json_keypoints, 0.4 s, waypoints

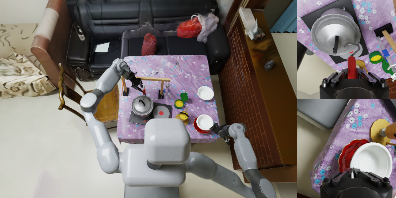R 303 -477 132, 32 20 -93, 79 48 37, 8. L 561 65 309, -26 -53 -81, 86 -51 6, 23. Camera -101 24 1463, 46 0 -89, 0 -100 0
{"right": {"points": [265.4, -500.7, 243.6, 292.2, -483.7, 127.0, 314.5, -470.3, 137.5]}, "left": {"points": [591.6, 128.8, 405.9, 579.2, 54.4, 310.2, 542.8, 76.2, 307.5]}}

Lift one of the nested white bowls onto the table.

{"right": {"points": [265.0, -500.4, 258.4, 295.2, -481.4, 143.4, 311.1, -471.7, 150.9]}, "left": {"points": [591.6, 128.8, 406.1, 569.5, 60.0, 309.7, 552.3, 70.3, 308.4]}}
